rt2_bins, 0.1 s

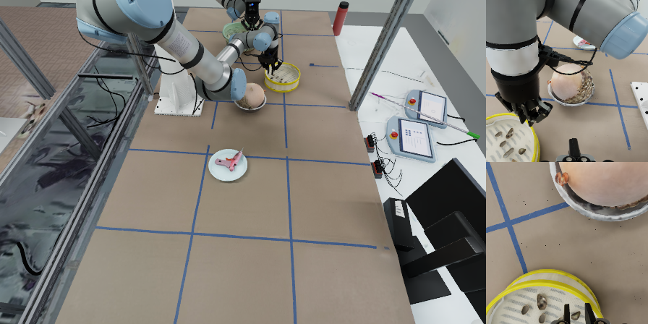R 506 140 113, 7 9 -99, -96 29 -4, 21. L 391 245 269, 5 -71 -71, -100 -7 0, 0. Camera 422 -1139 995, -3 58 -82, 100 6 0

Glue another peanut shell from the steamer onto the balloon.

0 131 137 124 130 127 114 192 128 128 128 128 128 128 255
